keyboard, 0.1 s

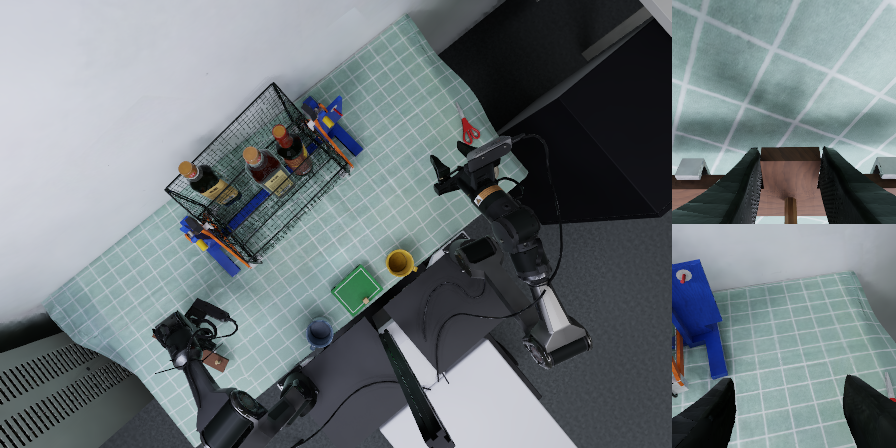R 239 797 182, -37 59 72, 89 0 46, 59. L -385 1026 -267, -14 94 -32, 89 -2 -45, 30. Camera 1085, 0 100 4, 100 0 0

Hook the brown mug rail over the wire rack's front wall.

L> f1 x30
